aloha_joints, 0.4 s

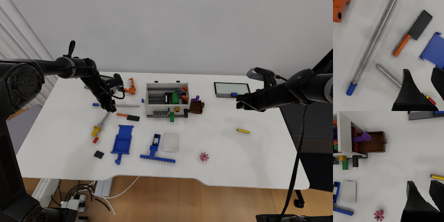R joints -3 99 -51 37 27 -35, 370 -269 197, 37 24 -90, 2 -97 -25, 24. L joints -3 128 -83 -11 47 63, 415 245 103, 1 -13 -99, -88 -47 5, 33. Camera 22 -2 684, 54 2 -84, 3 -100 0
[-0.055, 2.234, -1.457, -0.200, 0.820, 1.106, 0.33, -0.058, 1.735, -0.896, 0.644, 0.477, -0.615, 0.24]

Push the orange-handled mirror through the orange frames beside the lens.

[-0.118, 2.320, -1.535, -0.056, 0.823, 1.249, 0.32, -0.073, 1.717, -0.896, 0.654, 0.506, -0.640, 0.23]
